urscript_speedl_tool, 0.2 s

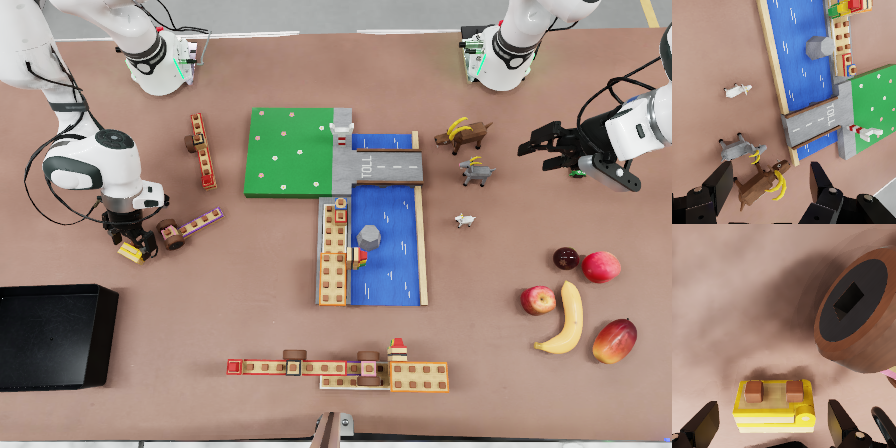R -559 1022 287, -24 87 -44, 89 1 -46, 89. L 382 715 388, -44 88 19, -85 -47 21, 68. Camera 1047, -2 94 33, 100 2 0

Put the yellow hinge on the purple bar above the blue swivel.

speedl(in_tool([0.000, 0.000, 0.000, 0.00, 0.00, 0.00]), a=5) # right
rq_move(0) # right
speedl(in_tool([0.000, 0.000, 0.000, 0.00, 0.00, 0.00]), a=5) # left
rq_move(63) # left
